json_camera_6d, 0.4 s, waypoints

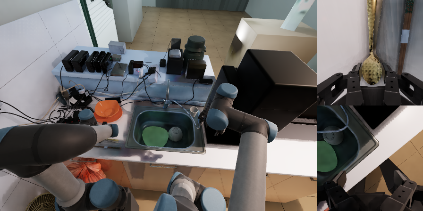R 277 130 789, -1 67 75, 70 53 -47, 85. L -434 244 1046, -2 66 75, -3 75 -67, 35. Camera 973, 2 -67 -74
{"right": {"position": [0.277, 0.130, 0.789], "rotation": [0.713, -0.520, 0.471, 0.702, 0.535, -0.471], "gripper": 0.085}, "left": {"position": [-0.434, 0.244, 1.046], "rotation": [0.999, 0.038, -0.003, -0.030, 0.746, -0.665], "gripper": 0.035}}

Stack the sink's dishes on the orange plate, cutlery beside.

{"right": {"position": [0.277, 0.130, 0.789], "rotation": [0.713, -0.520, 0.471, 0.702, 0.535, -0.471], "gripper": 0.085}, "left": {"position": [-0.434, 0.236, 1.039], "rotation": [0.999, 0.038, -0.002, -0.030, 0.745, -0.666], "gripper": 0.000}}
